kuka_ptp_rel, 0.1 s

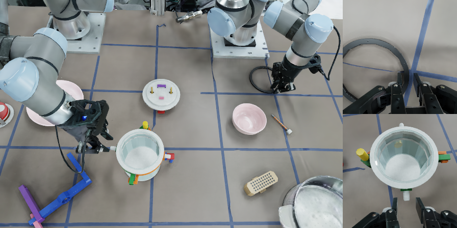R joints 89 -70 104 -129 -66 -81, 588 -136 127, 7 41 -91, 98 -17 -1, 34. L joints -47 -85 -150 -34 90 -59, 302 473 26, 0 0 -100, 98 21 0, 23. Camera 876 14 801, -50 5 -86, 1 100 5

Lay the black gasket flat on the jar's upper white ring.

R: GRIP(33.6)
L: PTP_REL {A1 0.00, A2 -0.06, A3 -0.02, A4 0.08, A5 0.00, A6 0.01}
L: GRIP(22.5)
